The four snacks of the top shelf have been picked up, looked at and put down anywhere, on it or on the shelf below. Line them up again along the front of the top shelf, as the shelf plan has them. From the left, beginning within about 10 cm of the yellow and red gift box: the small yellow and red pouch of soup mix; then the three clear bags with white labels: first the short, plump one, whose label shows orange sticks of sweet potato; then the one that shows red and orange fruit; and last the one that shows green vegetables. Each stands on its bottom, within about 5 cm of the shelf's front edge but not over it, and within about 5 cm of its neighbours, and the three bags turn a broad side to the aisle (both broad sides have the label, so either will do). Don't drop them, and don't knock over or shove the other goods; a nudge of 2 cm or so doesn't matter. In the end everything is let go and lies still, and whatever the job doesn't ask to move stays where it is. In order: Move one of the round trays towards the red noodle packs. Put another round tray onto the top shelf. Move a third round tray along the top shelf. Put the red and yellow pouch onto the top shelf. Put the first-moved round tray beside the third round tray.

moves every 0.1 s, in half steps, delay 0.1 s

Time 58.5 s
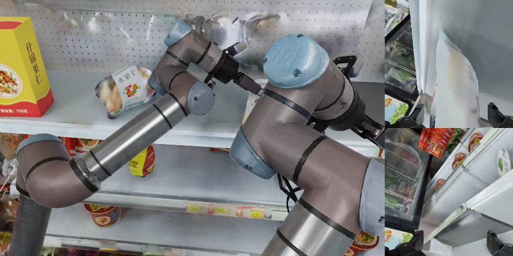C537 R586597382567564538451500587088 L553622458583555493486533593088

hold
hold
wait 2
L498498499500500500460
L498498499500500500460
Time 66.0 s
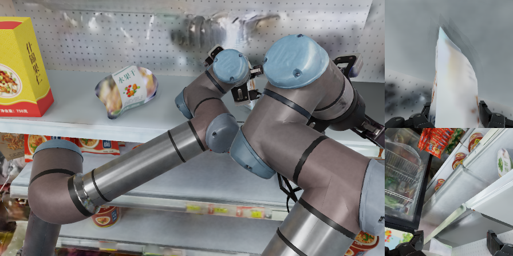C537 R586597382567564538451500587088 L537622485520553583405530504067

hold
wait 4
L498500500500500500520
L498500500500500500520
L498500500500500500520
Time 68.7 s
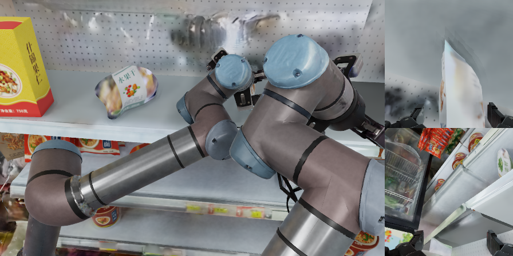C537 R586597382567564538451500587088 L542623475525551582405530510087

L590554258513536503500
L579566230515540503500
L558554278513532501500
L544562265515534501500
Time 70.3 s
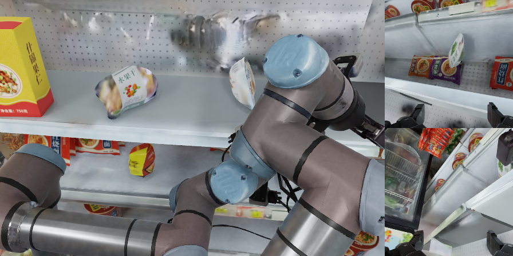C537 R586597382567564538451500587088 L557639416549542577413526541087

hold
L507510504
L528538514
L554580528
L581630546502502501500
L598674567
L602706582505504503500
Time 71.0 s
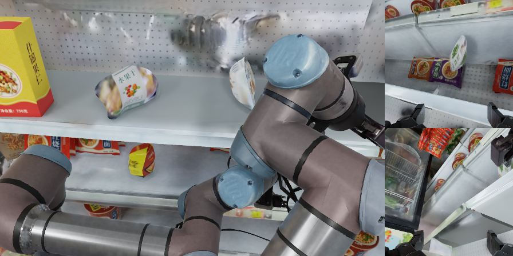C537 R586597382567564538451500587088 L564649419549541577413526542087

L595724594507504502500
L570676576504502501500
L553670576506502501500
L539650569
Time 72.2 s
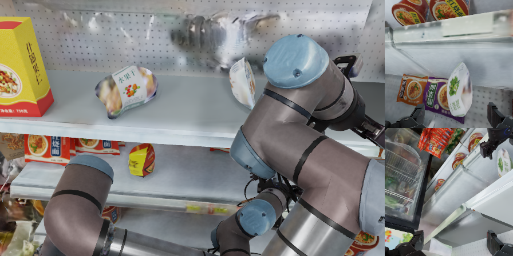C537 R586597382567564538451500587088 L578687436550538577414524544087

hold
hold
hold
hold
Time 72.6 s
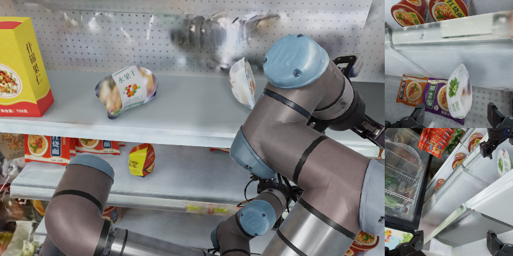C537 R586597382567564538451500587088 L578688436550539577414524544087

hold
L513508528502504501500
L534530591505510503500
L552548656509516502500
L552552673511516502500
L538540641508514500500
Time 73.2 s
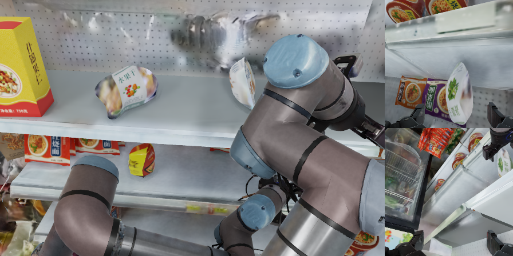C537 R586597382567564538451500587088 L582692448553538576415522548087

L523526595506508501500
L513512552504504499500
L507504527
L503500512
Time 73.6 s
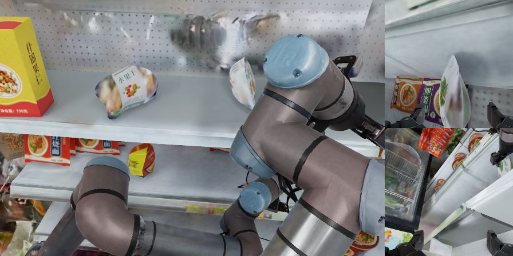C537 R586597382567564538451500587088 L585695459556536575417520552087

L501500506
hold
hold
hold
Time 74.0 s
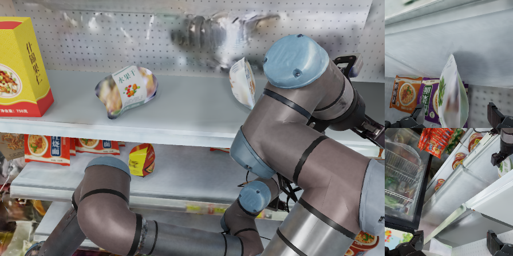C537 R586597382567564538451500587088 L585695460556536575417521552087

hold
hold
L500498498500500500460
L500498498500500500460
L500500498500500500460
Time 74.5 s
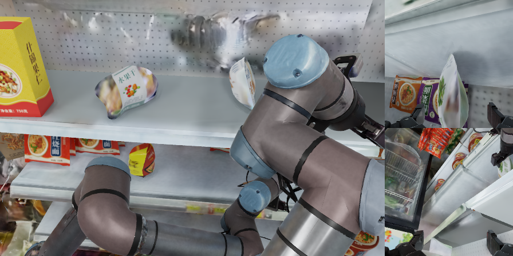C537 R586597382567564538451500587088 L585695460556536575417521552087

hold
L500500498500500500460
L500498500500500500460
L500498500500500500460
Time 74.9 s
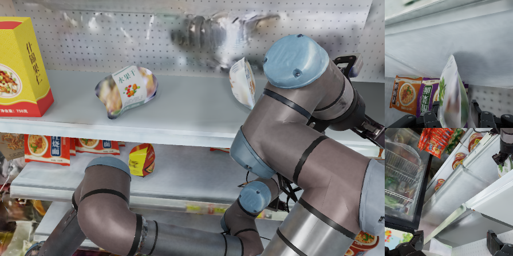C537 R586597382567564538451500587088 L585696460556536575417521552047

L500498500500500500460
L500498500500500500461
L500498500500500500463
L500498500500500500463
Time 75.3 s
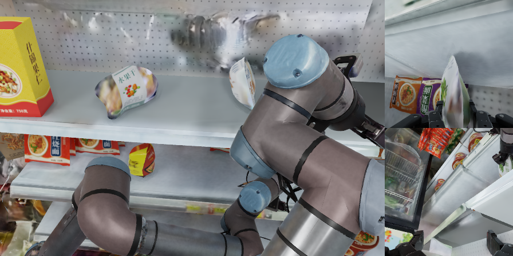C537 R586597382567564538451500587088 L585695460556536575417520552037

L500498500500500500463
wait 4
L494492493
L488484486
L488484484
L491490488476484467490
L494496491451468434490
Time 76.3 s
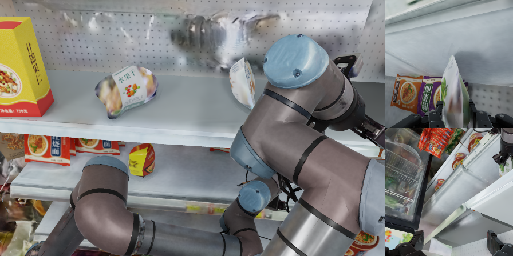C537 R586597382567564538451500587088 L584693458556536575417522551037

L497500495427454402490
L497502497412444381490
L498502499403440369490
L500502498399436364490
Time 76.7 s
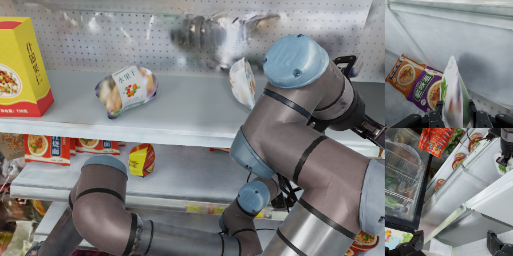C537 R586597382567564538451500587088 L583693458556535575428566522037

L500500500421452396490
L500498500445466427490
L498498500467480457490
L498498500482488478490
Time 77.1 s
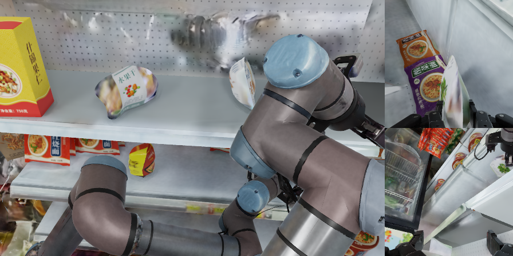C537 R586597382567564538451500587088 L584693458556536575460591487037

L498498500491494490490
L499500502497498495490
hold
hold
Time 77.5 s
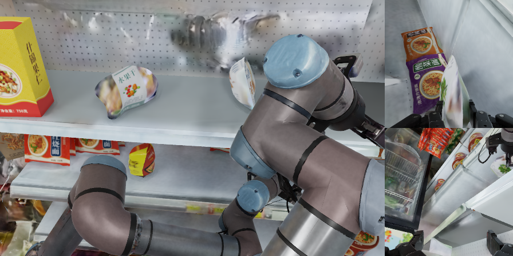C537 R586597382567564538451500587088 L583692458556536575465592482037

hold
hold
hold
L500504500
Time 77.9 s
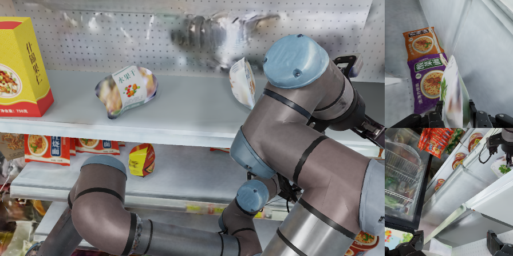C537 R586597382567564538451500587088 L583692458556535575466592482037

hold
hold
hold
hold
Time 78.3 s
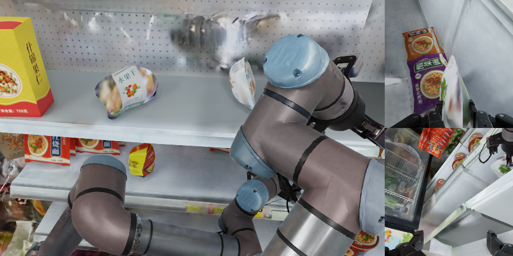C537 R586597382567564538451500587088 L583692458556535575465592483037

L504498493498502500490
L511488477496508499490
L521472452491518496490
L530448419486532493490
L536422384483546490490
L538400349479558489490
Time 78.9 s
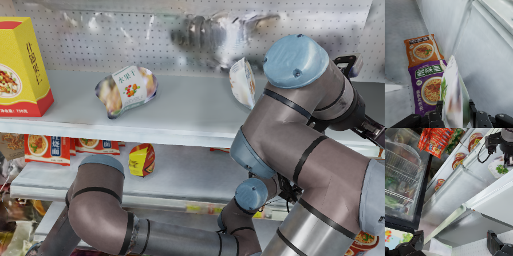C537 R586597382567564538451500587088 L586689452563537568465592482037

L532380315476568487490
L520362285476578485490
L509388325481562488490
L495376308480566486490
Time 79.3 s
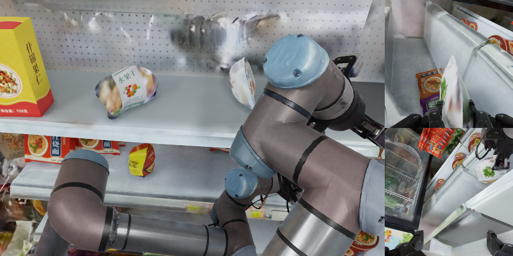C537 R586597382567564538451500587088 L590676430581539544465592483037

L475366292480572484490
L454348266479580482490
L456376311484564485490
L438370303484566485490
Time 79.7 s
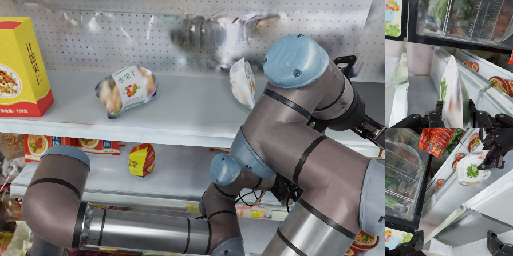C537 R586597382567564538451500587088 L588660405592536515466593486037

L419368301484568485490
L401364294484570485490
L416392339489556488490
L408396347489554488490
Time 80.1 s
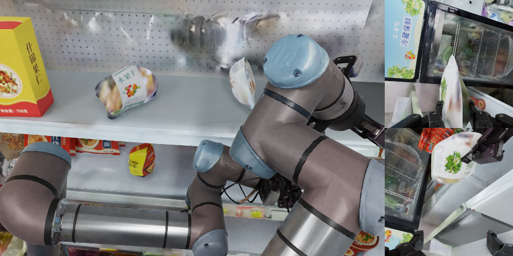C537 R586597382567564538451500587088 L579646382594531487467594489037

L410408365491548490490
L414416381491544490490
L428432404494534491490
L448454437497524495490
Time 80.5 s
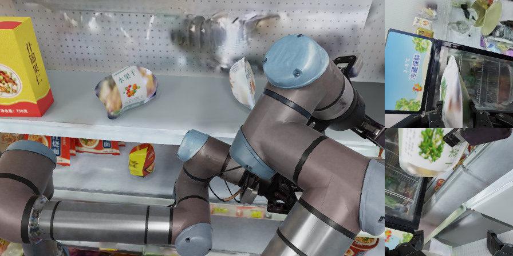C537 R586597382567564538451500587088 L569635367591526468470595492037

L468470460497514497490
L481482480500508498490
L489490490
L494492493
